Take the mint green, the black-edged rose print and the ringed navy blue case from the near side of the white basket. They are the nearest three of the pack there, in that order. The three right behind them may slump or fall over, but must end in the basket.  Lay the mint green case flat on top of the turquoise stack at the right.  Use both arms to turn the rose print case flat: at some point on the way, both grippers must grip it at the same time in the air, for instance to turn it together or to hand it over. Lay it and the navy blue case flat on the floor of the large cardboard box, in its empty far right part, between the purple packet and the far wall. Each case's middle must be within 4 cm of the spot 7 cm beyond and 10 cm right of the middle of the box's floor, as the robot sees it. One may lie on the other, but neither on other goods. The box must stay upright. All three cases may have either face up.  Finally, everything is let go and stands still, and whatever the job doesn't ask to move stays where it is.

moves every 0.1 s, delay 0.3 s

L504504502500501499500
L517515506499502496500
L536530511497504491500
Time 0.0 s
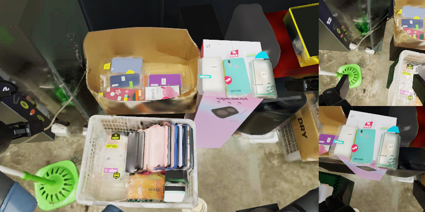C566 R599643334491586550599500517088 L416643301489587549598502518088

L557546514494506487500
L575558511491508484500
L591568503489509483500
L601574490486510483500
L607577476483510484500
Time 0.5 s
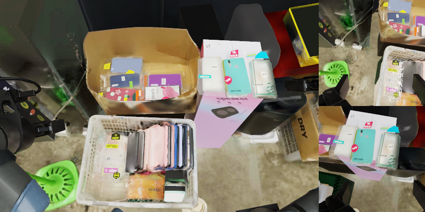C566 R599643334491586550599500517088 L430655305503589545599491513088

L606576460480510487500
L599573446479509490500
L587567435479509493500
L572559432481508496500
L555548435484507498500
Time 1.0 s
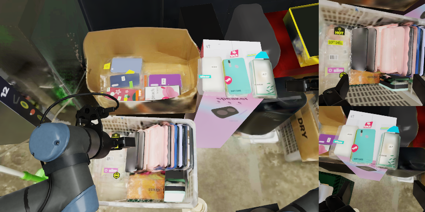C566 R599643334491586550599500517088 L477689298531593519595467504088

L538535447488505500500
L521521466492503500500
L509509485496501500500
L502502497
hold
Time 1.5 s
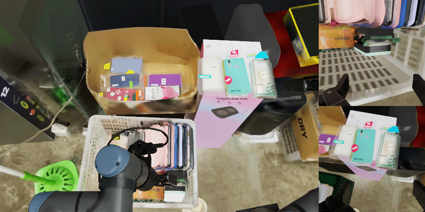C566 R599643334491586550599500517088 L506712271537592491593463503088

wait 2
L502505501
L507518503
L513535504
L517547501
L518549497500499500500
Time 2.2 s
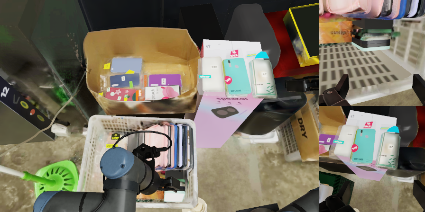C566 R599643334491586550599500517088 L507715269538592489593463503088

L515543494
L510529494
L505513496
L502503499
hold
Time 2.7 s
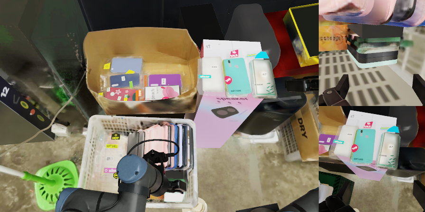C566 R599643334491586550599500517088 L514734269538592489593463504088

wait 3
L503505500
L505510499
L507515497
L505511497
L505511497
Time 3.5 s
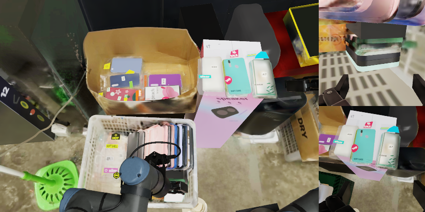C566 R599643334491586550599500517088 L516737269538592489593463504088

L506512497
L507515497
L505511497
L502509498
L501508498
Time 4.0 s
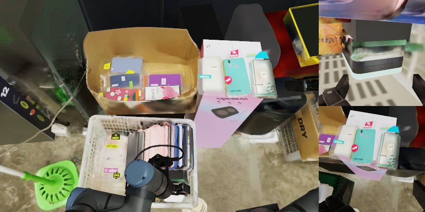C566 R599643334491586550599500517088 L518742268538592489593463504088

L500510498
L500509498
L500507498
L500506498
L499503498
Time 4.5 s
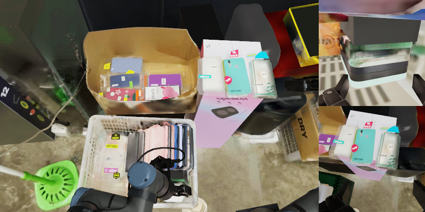C566 R599643334491586550599500517088 L520747267538592489593463504088

L497501499
L493497500500501502500
L490496501501501504500
L487494502501501508500
L486494502501501510500
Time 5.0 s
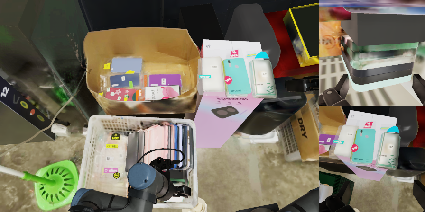C566 R599643334491586550599500517088 L519748267538592489593463504088

L490495501500501507500
L490496500500501507500
L489496500500501509500
L491500501501501509500
L497505500501501505500
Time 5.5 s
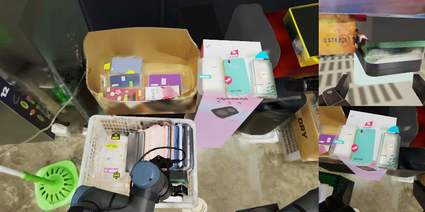C566 R599643334491586550599500517088 L514746267527596489596473502088

L501507499
L500506498
L500503499500500500460
L499501499500500500460
L500500499500500500460
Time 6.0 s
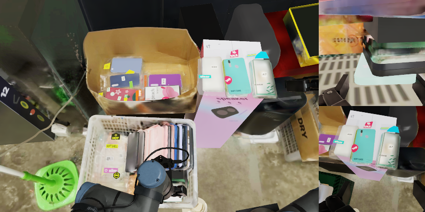C566 R599643334491586550599500517088 L512747267519598489598481501088

L499500499499500500460
L499494499499500500460
L499488500499500500460
L499483501
L499486501
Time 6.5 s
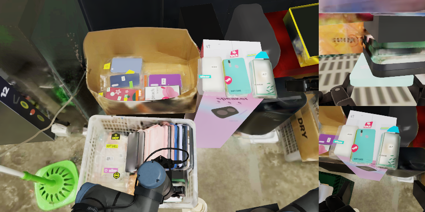C566 R599643334491586550599500517088 L512747267519598489598481501076

L499486501
L499486501
L499483502
L499486501
L499486501
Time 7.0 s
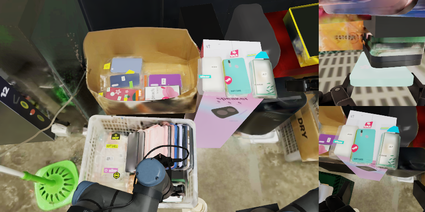C566 R599643334491586550599500517088 L511741267519598488598481501076

L498486500
L498483501
L498485501
L499492501
L500497501
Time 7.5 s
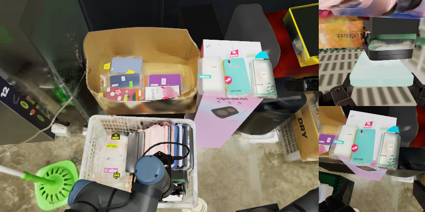C566 R599643334491586550599500517088 L511734268519598488598481501076

L500500500
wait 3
L500490500504504501490
L502463501512514504490
L505428498521525506490
L504402491527531508490
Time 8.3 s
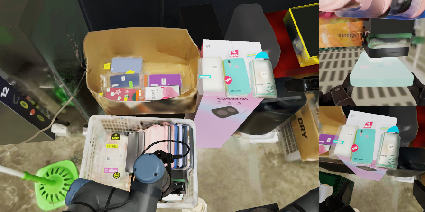C566 R599643334491586550599500517088 L511731268519598489598481500076

L500401484527529507490
L498427484519521505490
L498465491509510502490
L499491497502502500490
hold
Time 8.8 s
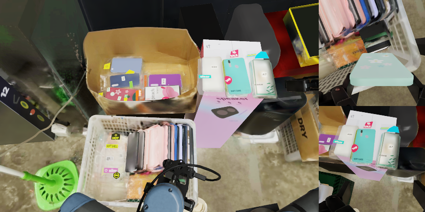C566 R599643334491586550599500517088 L512697265509598517592499460076

hold
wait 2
L507481518506499494490
L516434557520496482490
L517385587534494473490
L508412562525495481490
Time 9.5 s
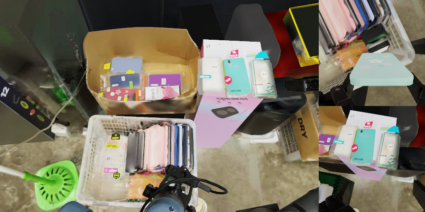C566 R599643334491586550599500517088 L512691264509597522590501456076

L500437537518497488490
L499476513507499496490
L500480511506500497490
hold
hold
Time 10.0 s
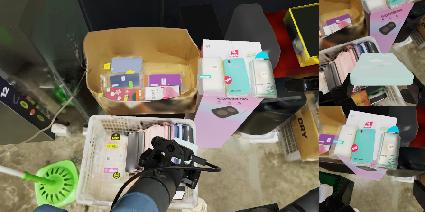C566 R599643334491586550599500517088 L515658288530579554591492460076

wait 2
R495503500498500501500
R482510498492500503500
R463521496484499507500
R445529491475500510500
R432535484468502511500
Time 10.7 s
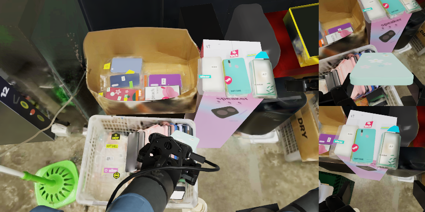C566 R598644333491587549599501517088 L515656289531577556591493460076

R423534475461505511500
R419531467457507509500
R417524462453510507500
R418517460452513503500
R422510462453515499500
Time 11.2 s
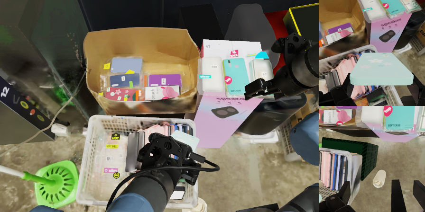C566 R570657325478598505597521508088 L515656289531577556591493460076

R428504466456516495500
R435500473461515492500
R444497480467513491500
R457497486475510492500
R473498492484506495500
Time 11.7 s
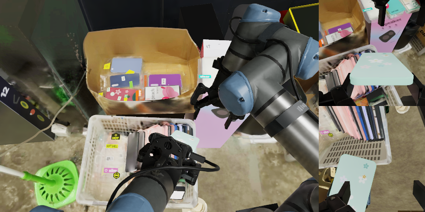C566 R535663307473578443595512472088 L515656289531577556591493460076

R488500497493503498500
R497500500
hold
hold
hold
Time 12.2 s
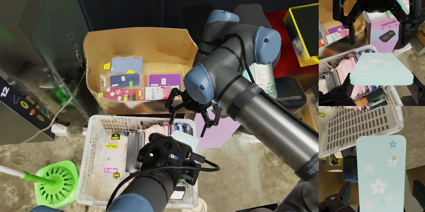C566 R521663301473561426591493460088 L515656289531577556591493460076

R499502497
R499504495
R498505494
R498504494499500501500
R498504495
R498504495
R499503496
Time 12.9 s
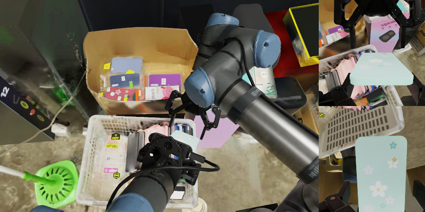C566 R520664300472561426591493460088 L515656289531577556591493460076

R499502496
R499502497
R498502497
R499503497499499500500
R499502497
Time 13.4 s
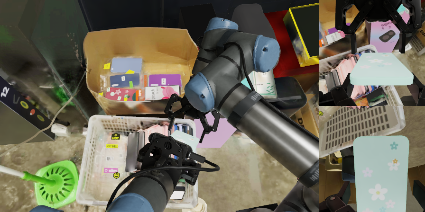C566 R520665298472560425591493460088 L515656289531577556591493460076

R499502497
R498502498
R499502498
R499502498
R499502497500500501500
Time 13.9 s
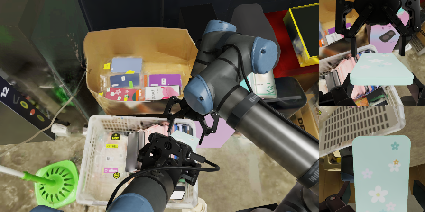C566 R520666297472560425592492461088 L515656289531577556591493460076

R499502497
R499502497
R499502498
R499502498
R500501498
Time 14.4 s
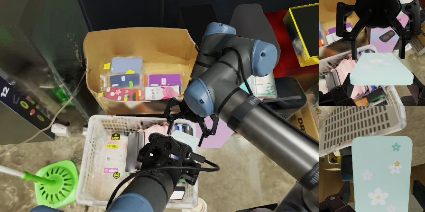C566 R519667296472559425592493461088 L515656289531577556591493460076

R500501498499500500460
R500500499499500500460
R499501499499500500460
R499501500500500500460
R499501500500500500460
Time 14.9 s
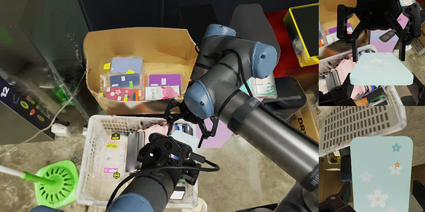C566 R519667295472559424592493461081 L515656289531577556591493460076

R500501500500500500460
hold
hold
L499499499500499500514
L499497498500500500512
L499497498500500500512
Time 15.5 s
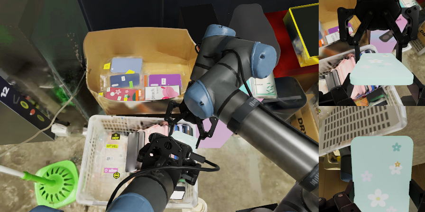C566 R519667295472559424592493461076 L515656289531577556591493460076

L499498499500500500507
hold
hold
hold
hold
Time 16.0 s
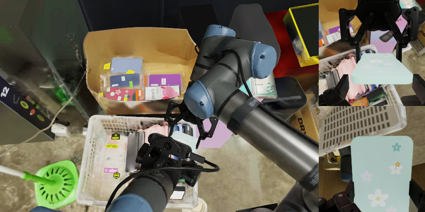C566 R519668295472559424592493461076 L515655289531577556591493460087

R502503504502499501490
R510513518508497502490
R522527537516494504490
R536539558524491504490
R548546574529488503490
R559548588533486501490
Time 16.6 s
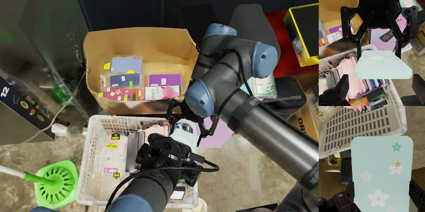C566 R521670299472563427593498463076 L515655289531577556592493460087

R569547596535486498490
R577541598535486495490
R583532594532487491490
R583522585528488489490
R576514571523491488490
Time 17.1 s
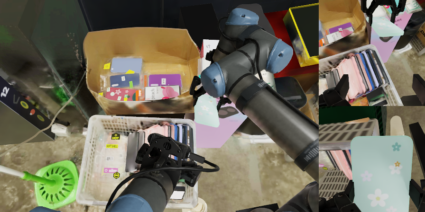C566 R545691337481590461598514485076 L515655289531577556592493460087

R561507553518494490490
R539504532511497493490
R517502513505498497490
R504501503
hold
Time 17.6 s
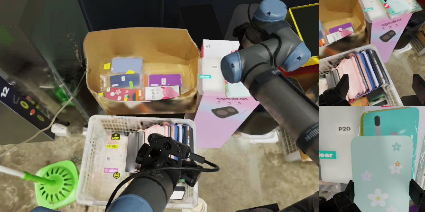C566 R577699372498600498600502504076 L515655289531577556592493460087

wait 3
R500504504
R500508508
R499510511
R499510511
R500511511
